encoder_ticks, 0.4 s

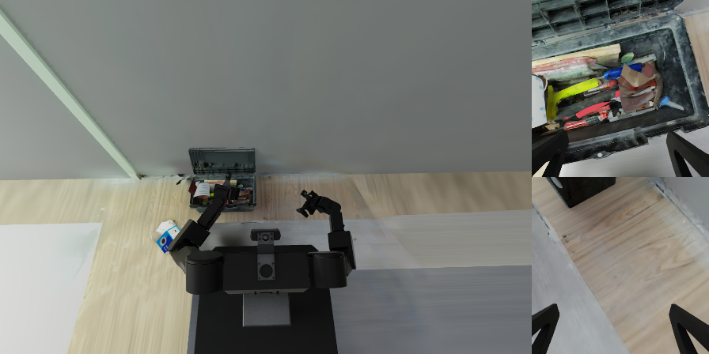R joints -15 24 4 -71 -17 59 42, 442 -226 183, 36 53 -76, 82 -57 0, 98. L joints 26 -26 -39 90 32 22 -69, 491 189 253, 47 -7 -88, -21 -98 -3, 88. Camera -141 19 1571, 48 -2 -88, -2 -100 2
1877,2317,2097,1246,1851,2715,2523,98,2348,1750,1603,3074,2411,2303,1267,88

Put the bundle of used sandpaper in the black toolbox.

1877,2317,2097,1246,1851,2715,2523,100,2346,1747,1607,3076,2416,2300,1268,90
